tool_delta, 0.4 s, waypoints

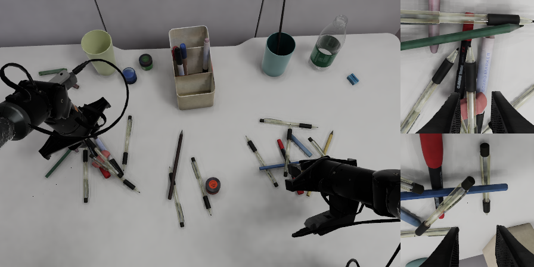R 208 753 239, -43 79 44, -89 -29 -35, 24. L -246 762 311, 4 100 9, 72 -9 68, 22. Camera 838, 0 92 39, 100 0 0

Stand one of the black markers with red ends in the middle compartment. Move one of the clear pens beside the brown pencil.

R529490500516505499501 L500500500500500500499
